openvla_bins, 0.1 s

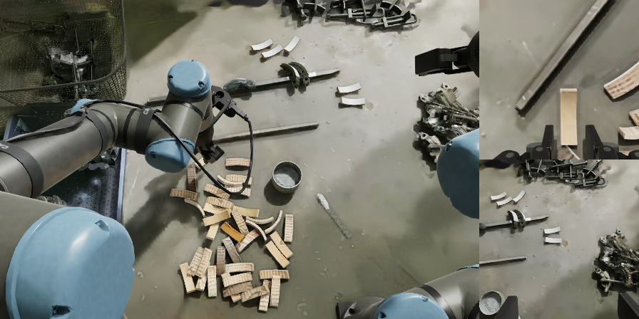R 330 -144 646, 0 -6 100, 100 -5 0, 88. L -92 -13 1006, 1 42 91, 75 60 -29, 33. Camera 950, -1 -42 -91

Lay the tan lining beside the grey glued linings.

128 128 128 128 128 128 255 128 130 132 128 128 128 98
